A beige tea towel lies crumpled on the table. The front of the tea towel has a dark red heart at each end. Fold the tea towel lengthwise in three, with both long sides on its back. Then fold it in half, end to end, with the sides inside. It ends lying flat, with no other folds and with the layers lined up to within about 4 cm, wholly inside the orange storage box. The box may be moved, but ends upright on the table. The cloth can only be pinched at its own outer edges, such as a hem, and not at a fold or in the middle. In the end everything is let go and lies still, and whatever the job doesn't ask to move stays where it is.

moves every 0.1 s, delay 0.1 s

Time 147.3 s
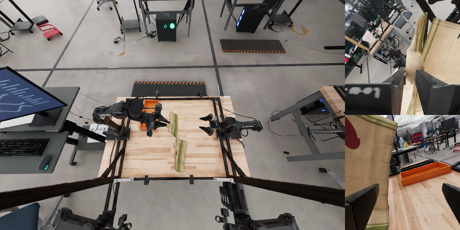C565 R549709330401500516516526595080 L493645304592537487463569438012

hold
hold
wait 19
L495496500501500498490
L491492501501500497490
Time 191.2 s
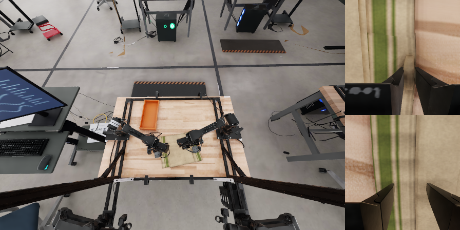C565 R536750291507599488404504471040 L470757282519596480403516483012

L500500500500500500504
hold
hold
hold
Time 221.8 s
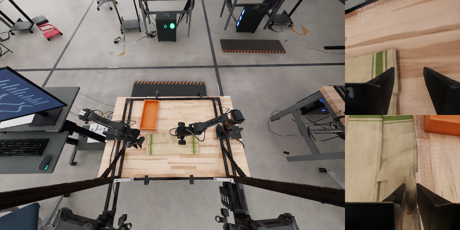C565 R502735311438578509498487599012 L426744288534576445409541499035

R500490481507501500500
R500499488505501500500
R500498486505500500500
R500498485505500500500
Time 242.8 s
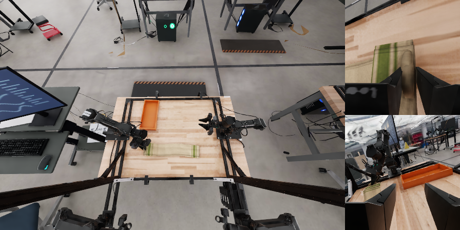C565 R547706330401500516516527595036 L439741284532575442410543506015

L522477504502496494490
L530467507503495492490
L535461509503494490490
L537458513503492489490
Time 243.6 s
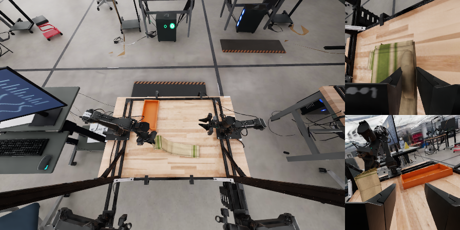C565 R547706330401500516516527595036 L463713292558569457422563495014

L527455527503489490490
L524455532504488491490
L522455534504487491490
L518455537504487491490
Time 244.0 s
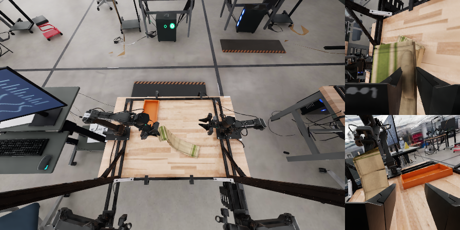C565 R547706330401500516516527595036 L473696304573562470433573487014

L515456538504486491490
L511457540504486492490
L508458542504486492490
L504459545504485492490
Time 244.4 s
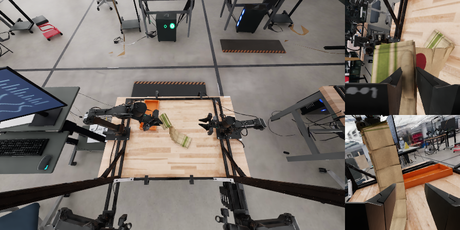C565 R547706330401500516516527595036 L479678319583554489445581480014

L501459544504485492490
L497461546504484493490
L494463546504484494490
L489464547504484494490
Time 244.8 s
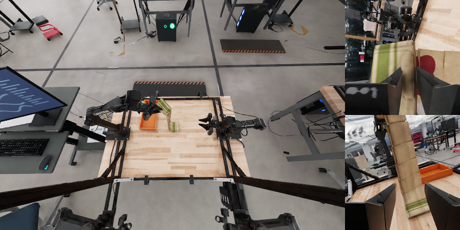C565 R547706330401500516516527595036 L478661340589544512460588474014

L486465547504484494490
L482466547504483494490
L480468547504483495490
L480474539503485496490
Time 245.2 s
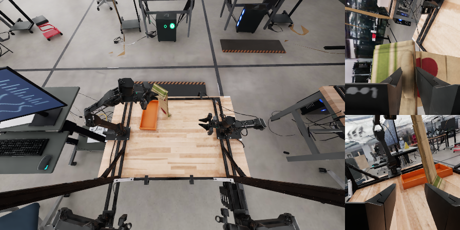C565 R547706330401500516516527595036 L472647359586536536473592471014

L481479532503487496490
L482482528503489497490
L487488519502493498490
L486488518501492498490
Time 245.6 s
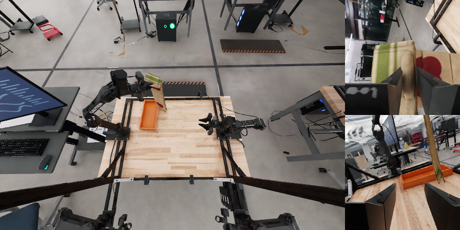C565 R547706330401500516516527595036 L464640370581531550482594471014

L482488523502490498490
L478485528503488498490
L485489518502493499490
L484490517501493499490
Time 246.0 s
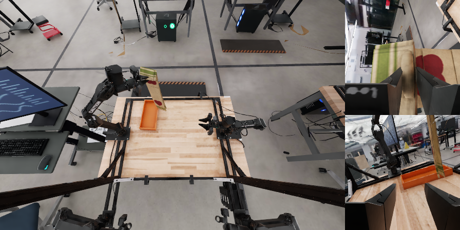C565 R547706330401500516516527595036 L458636377575528559487595472014

L480490521501490498490
L478489523502489498490
L485492516502493499490
L488494512501495499490
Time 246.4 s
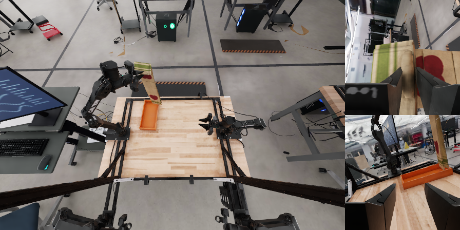C565 R547706330401500516516527595036 L451632385568526569492596472014

L489495511501495499490
L489496510501495500490
L491496508501496500490
L493497507500497499490
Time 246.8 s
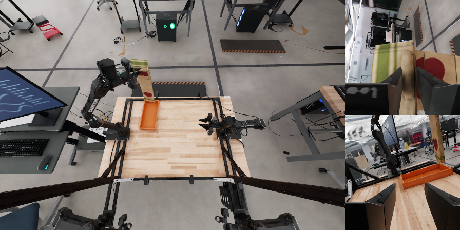C565 R547706330401500516516527595036 L446631389564524573494596473014

L495497505
L496498503500498500490
L496497503
L496498504501498500490
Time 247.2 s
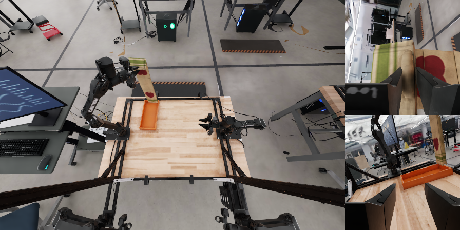C565 R547706330401500516516527595036 L444630391562524575495596473014

L496498504
L497499503500498500490
L498499502
L498498501
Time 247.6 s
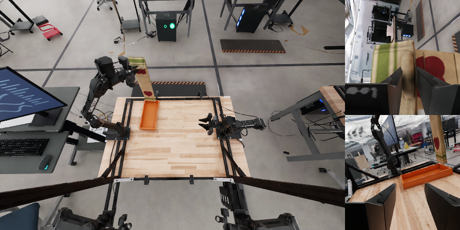C565 R547706330401500516516527595036 L443629392560524576496596473014

hold
hold
hold
hold
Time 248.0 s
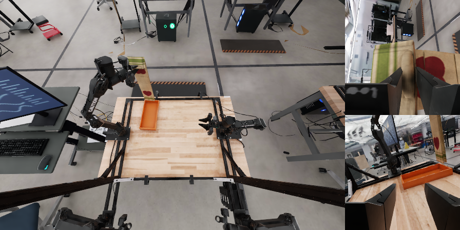C565 R547706330401500516516527595036 L443629392560524577496596473014

hold
hold
hold
hold
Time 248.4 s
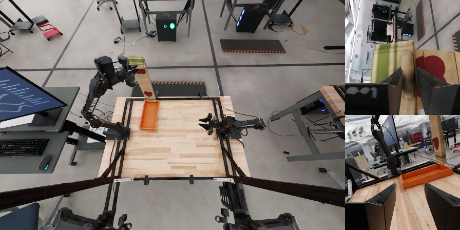C565 R547706330401500516516527595036 L443629392560524577496596473014

hold
hold
hold
hold
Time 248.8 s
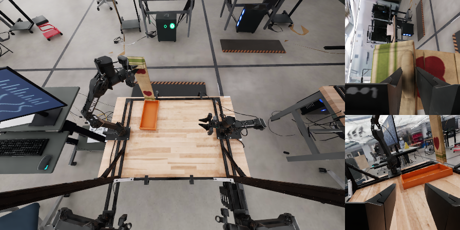C565 R547706330401500516516527595036 L443629392560524577496596473014

hold
hold
hold
hold
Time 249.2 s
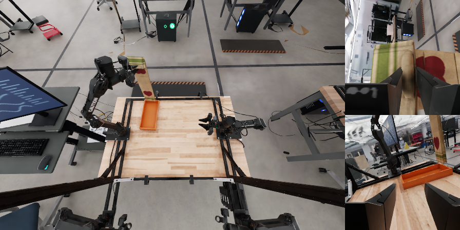C565 R547706330401500516516527595036 L443629392560524577496596473014

hold
hold
hold
hold
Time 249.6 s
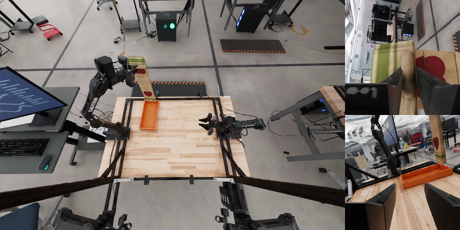C565 R547706330401500516516527595036 L443629392560524577496596473014

hold
hold
hold
hold
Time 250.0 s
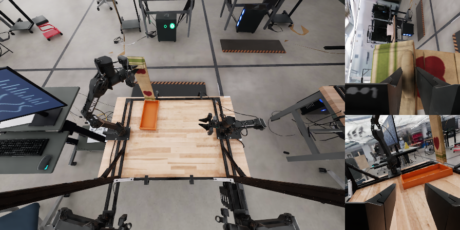C565 R547706330401500516516527595036 L443629392560524577496596473014

hold
hold
hold
hold
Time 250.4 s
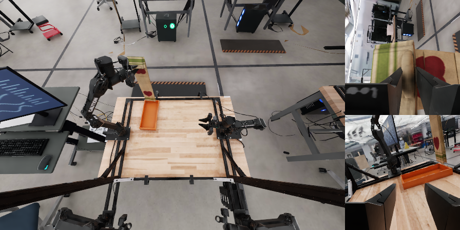C565 R547706330401500516516527595036 L443629392560524577496596473014

hold
hold
hold
hold
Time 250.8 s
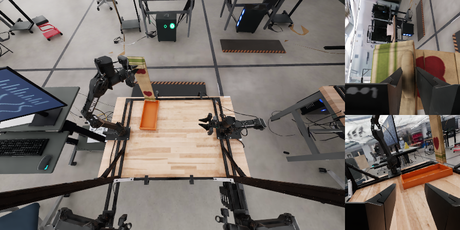C565 R547706330401500516516527595036 L443629392560524577496596473014

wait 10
L500507500
L501515500498500500490
L502524500496500500490
L502528500494500500490
L502529500493500500490
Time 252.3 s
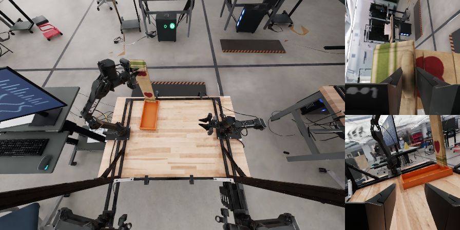C565 R547706330401500516516527595036 L443638393559527576496595469014

L501527499493500500490
L499522495492500500490
L500519491490500501490
L499515484490500501490
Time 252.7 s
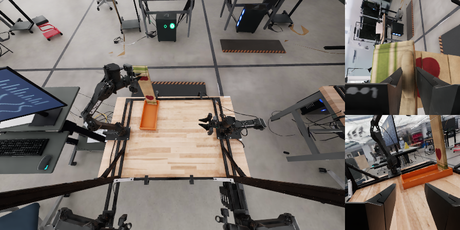C565 R547706330401500516516527595036 L443647391559536572496591458014

L499512478491500500490
L498517475491500500490
L498523473492500501490
L499524475493500501490
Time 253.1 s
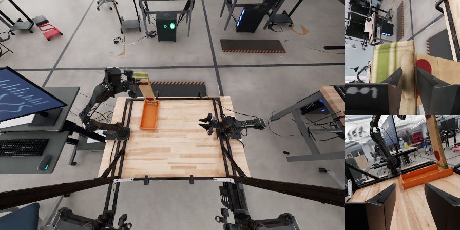C565 R547706330401500516516527595036 L443652382559544568496586449014

L498524476494500500490
L498526476495500500490
L498527474495500500490
L499519483497500501490
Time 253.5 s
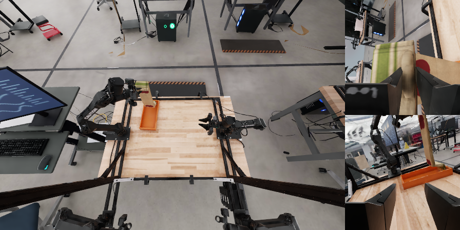C565 R547706330401500516516527595036 L442662372559549564495582442014

L499519483497500500490
L498523479497500500490
L498529475496500501490
L498519484
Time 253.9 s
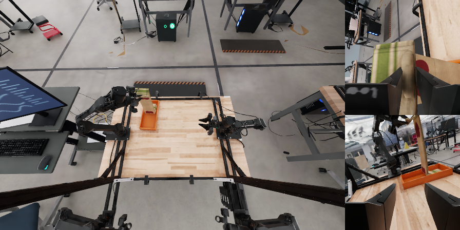C565 R547706330401500516516527595036 L442670363559552562494579439014

L498518484498500500490
L498523480497499500490
L499529475496499500490
L499520483
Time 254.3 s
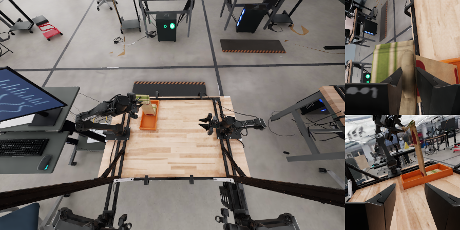C565 R547706330401500516516527595036 L441680354559554560495576436014

L498519483498500500490
L498523479497500501490
L498528474496500501490
L498519483
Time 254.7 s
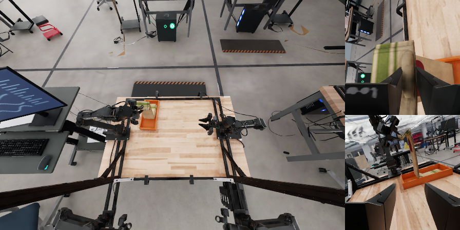C565 R547706330401500516516527595036 L441687347559556558494575434014

L499518483497500500490
L499523478496500500490
L498528473495500500490
L498519483497500501490
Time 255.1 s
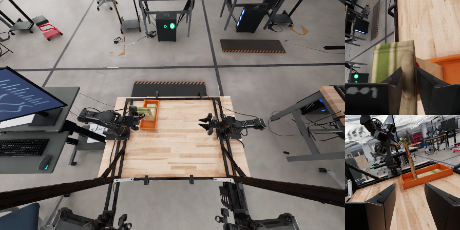C565 R547706330401500516516527595036 L440696339559559555495571430014

L498518483495500501490
L499521480494500501490
L499522479494500501490
L499517484495500500490
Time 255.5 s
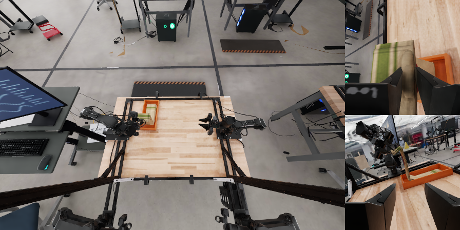C565 R547706330401500516516527595036 L440703331559563551495566425014

L499511489
L499509491498500500490
L499509492498500501490
L499509492498500501490
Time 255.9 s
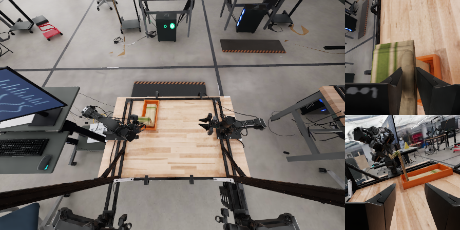C565 R547706330401500516516527595036 L440708326559565548495563422014

L499507493
L499506495498500500490
L499505496
L499505497
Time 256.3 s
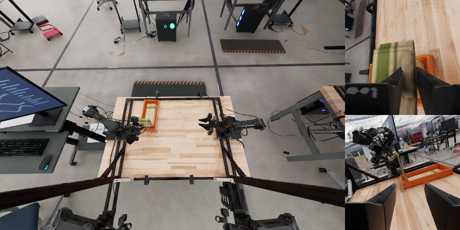C565 R547706330401500516516527595036 L440710324559566547494561421014

L500504496499500501490
L500504497
L500503497
L499502499
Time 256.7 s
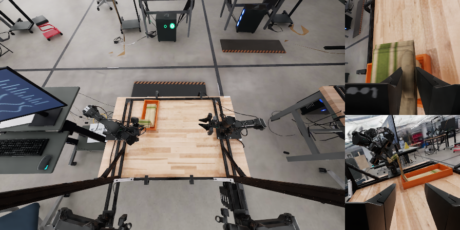C565 R547706330401500516516527595036 L440712322558567546494560420014

hold
hold
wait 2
L499502500497500500490
L500502500494499500490
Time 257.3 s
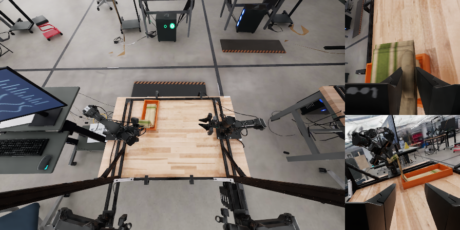C565 R547706330401500516516527595036 L439712322558567545494559420014

L500504501490500501490
L499505503486500501490
L500503514483500501490
L501501522482500501490
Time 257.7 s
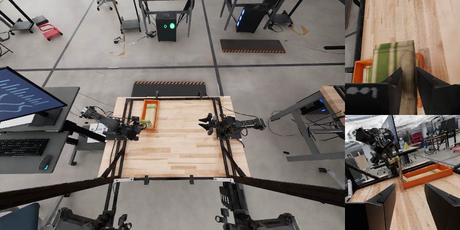C565 R547706330401500516516527595036 L439714324557574536495546411014

L501501530483501501490
L501502532483501501490
L501501526488500500490
L502504524489501500490
